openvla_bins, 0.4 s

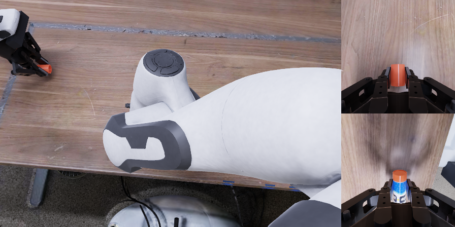R -71 67 835, -18 47 87, 0 88 -48, 23. L -362 -130 930, 43 40 81, 0 89 -45, 23. Camera 814, 0 -46 -89

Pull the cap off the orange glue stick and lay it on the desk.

128 131 134 128 128 128 0 128 134 139 128 128 128 0
